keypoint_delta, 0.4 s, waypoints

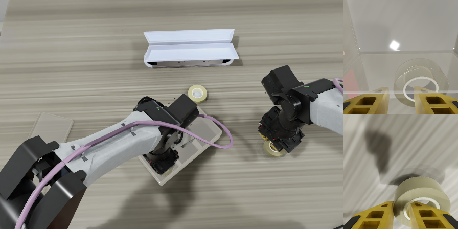R 259 727 237, 0 100 -1, 64 -1 -77, 16. L -34 734 187, -2 100 -2, 64 0 -77, 25. Camera 766, 0 92 39, 100 0 0

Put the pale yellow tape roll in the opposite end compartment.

R452453507510500488490500512 L481433495508501517510500507
